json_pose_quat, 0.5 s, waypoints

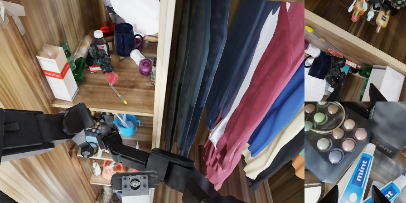R 516 155 75, 65 31 -70, 44 -90 0, 36. L 344 156 468, 78 -12 -61, -17 90 -40, 29. Camera -70 -10 983, 66 -6 -75, -6 -100 3
{"right": {"position": [0.516, 0.155, 0.075], "rotation": [0.087, -0.898, -0.206, -0.379], "gripper": 0.036}, "left": {"position": [0.344, 0.156, 0.468], "rotation": [0.416, -0.164, 0.882, -0.147], "gripper": 0.029}}

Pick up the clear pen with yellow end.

{"right": {"gripper": 0.038}, "left": {"position": [0.475, 0.082, 0.460], "rotation": [0.172, -0.197, 0.965, -0.013], "gripper": 0.030}}
